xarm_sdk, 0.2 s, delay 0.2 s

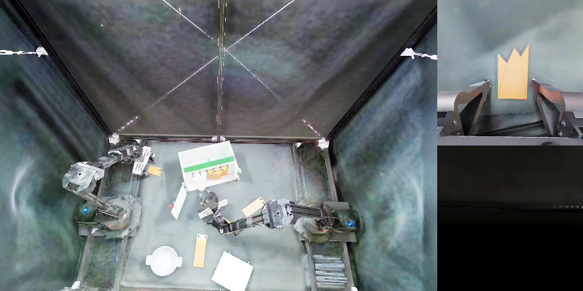R 113 60 28, 84 47 -26, -49 87 -1, 32. L 249 349 13, -3 -22 -98, -98 22 -2, 59. Camera -238 6 1242, 46 0 -89, 2 -100 2
right.set_servo_cartesian([112.7, 59.6, 28.3, -178.3, 74.7, -149.1])
right.set_gripper_position(453)
left.set_servo_cartesian([249.3, 349.2, 13.1, -179.1, -12.5, -102.7])
left.set_gripper_position(824)

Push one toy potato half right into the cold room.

right.set_servo_cartesian([161.5, 80.5, 27.7, -178.4, 77.1, -149.7])
right.set_gripper_position(167)
left.set_servo_cartesian([246.7, 349.9, 7.1, -179.3, -12.5, -102.9])
left.set_gripper_position(816)
